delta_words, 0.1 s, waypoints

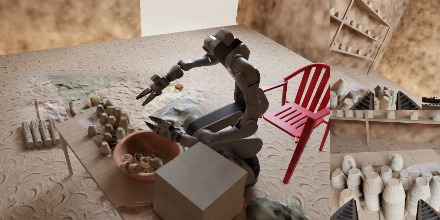R -169 1129 1761, -77 47 -44, -50 0 87, 84. L -100 1089 1477, -77 -4 63, 58 -45 68, 31. Camera 1310, 0 56 83, 100 0 0

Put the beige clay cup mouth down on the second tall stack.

R right 1 down 2 away 2 tipaway 0 open 2 L right 0 tipaway 0 open 1
